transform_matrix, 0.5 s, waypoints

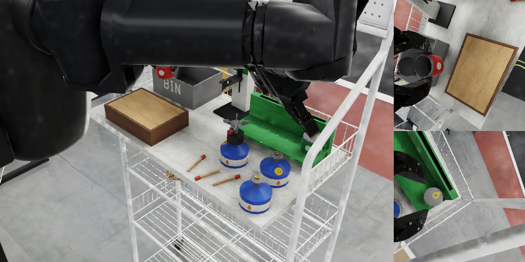R 501 -332 146, 44 -25 -86, -51 -86 -1, 59. L 456 102 184, 25 9 -96, -36 93 0, 50. Camera -295 -693 720, 61 55 -57, 67 -75 0
right matrix: 0.741 -0.508 0.439 0.501 -0.442 -0.861 -0.250 -0.332 0.505 -0.009 -0.863 0.146; gripper: 0.059
left matrix: -0.900 -0.356 0.251 0.456 -0.343 0.935 0.095 0.102 -0.268 -0.001 -0.963 0.184; gripper: 0.050

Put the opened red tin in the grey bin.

right matrix: 0.741 -0.507 0.439 0.501 -0.442 -0.862 -0.249 -0.332 0.505 -0.009 -0.863 0.146
left matrix: -0.951 -0.175 0.256 0.582 -0.170 0.985 0.042 0.109 -0.259 -0.003 -0.966 0.173; gripper: 0.008
